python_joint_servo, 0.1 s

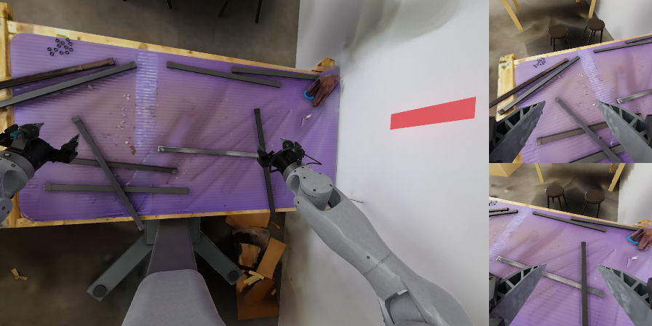R joints -86 -22 38 -98 69 13 -15, 370 -295 236, 57 15 -81, 25 -97 0, 82. L joints 96 -26 -53 -99 -62 20 11, 367 292 236, 56 -16 -81, -27 -96 1, 83. Camera 308 4 967, -1 -28 -96, 3 -96 28
right.servo_j([-1.506, -0.385, 0.671, -1.717, 1.209, 0.232, -0.263])
right.gripper.move(0.082)
left.servo_j([1.675, -0.462, -0.926, -1.729, -1.081, 0.352, 0.195])
left.gripper.move(0.083)

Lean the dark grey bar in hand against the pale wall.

right.servo_j([-1.506, -0.393, 0.668, -1.699, 1.203, 0.226, -0.253])
